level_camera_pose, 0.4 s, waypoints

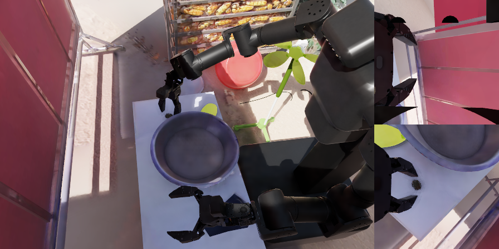R -86 1055 830, -12 97 -19, -85 0 52, 69. L -64 805 228, -96 28 1, 1 0 100, 108. Camera 1081, 1 81 58, 100 -1 0
R478764457488597481415500552069 L484701307404528501501500600108

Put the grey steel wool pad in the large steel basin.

R478766456490598482413501549070
